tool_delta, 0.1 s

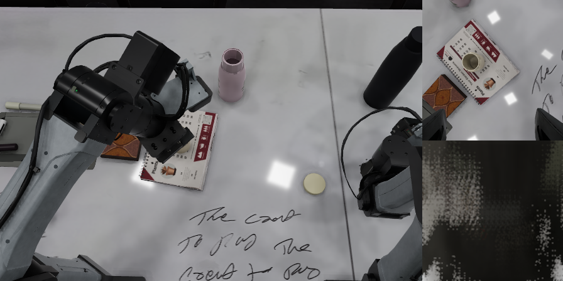R 491 787 360, 89 6 45, 45 -4 -89, 97. L -80 601 304, 24 92 32, 61 12 -78, 71. Camera 900, -1 91 42, 100 1 0

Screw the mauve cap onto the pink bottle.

R503502486497501501501 L500500500500500500501
